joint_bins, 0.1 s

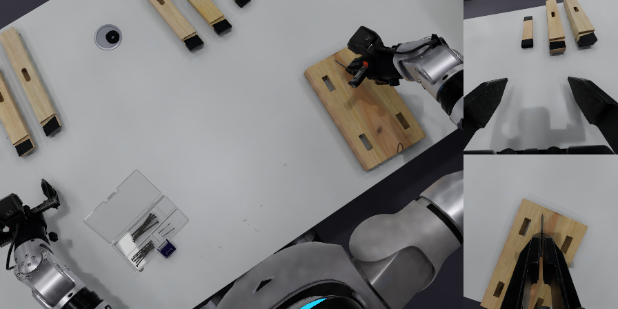R joints -30 -99 63 13 80 24 29, 249 -362 68, 45 13 -88, 26 -97 -1, 2. L joints -25 27 7 28 -5 30 -20, 415 278 32, 84 -1 -53, -8 -99 -10, 85. Camera 142 -9 773, 14 -10 -98, -58 -81 0

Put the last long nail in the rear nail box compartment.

128 128 128 128 128 128 128 0 128 128 128 128 128 128 128 255
